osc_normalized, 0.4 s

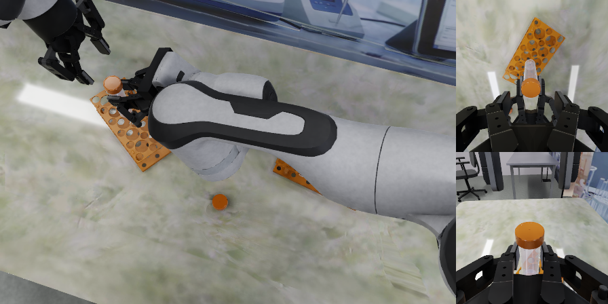R 490 276 183, 3 90 -43, 100 -3 0, 27. L 492 305 269, 2 -25 -97, 100 -4 3, 58. Camera 172 -50 872, 36 12 -93, 31 -95 0

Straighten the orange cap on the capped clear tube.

[-0.008, 0.018, -0.014, 0.001, 0.087, -0.025, 0.99, -0.301, 0.044, -0.011, 0.096, -0.002, 0.001, -0.35]
